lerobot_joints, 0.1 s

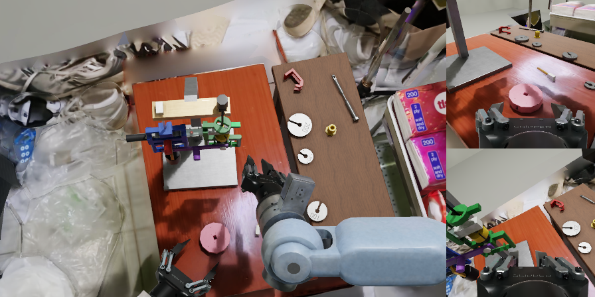R joints -14 42 -59 127 97 24 76, 424 -100 224, 70 5 -71, -27 -91 -33, 28. L joints 61 -44 38 -95 -27 -10 -14, 286 27 32, 60 -62 -50, -72 -70 1, 79. Camera 108 6 1352, 30 -4 -95, -13 -99 0
{"right_j1.pos": -14.2, "right_j2.pos": 42.3, "right_j3.pos": -58.6, "right_j4.pos": 126.7, "right_j5.pos": 96.7, "right_j6.pos": 23.6, "right_j7.pos": 75.6, "right_grip.pos": 27, "left_j1.pos": 60.6, "left_j2.pos": -44.0, "left_j3.pos": 38.3, "left_j4.pos": -94.9, "left_j5.pos": -26.6, "left_j6.pos": -10.3, "left_j7.pos": -14.1, "left_grip.pos": 77}

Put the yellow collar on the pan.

{"right_j1.pos": -15.7, "right_j2.pos": 41.4, "right_j3.pos": -60.4, "right_j4.pos": 124.8, "right_j5.pos": 93.5, "right_j6.pos": 24.9, "right_j7.pos": 75.6, "right_grip.pos": 28, "left_j1.pos": 60.6, "left_j2.pos": -44.0, "left_j3.pos": 38.3, "left_j4.pos": -94.9, "left_j5.pos": -26.6, "left_j6.pos": -10.3, "left_j7.pos": -14.1, "left_grip.pos": 77}
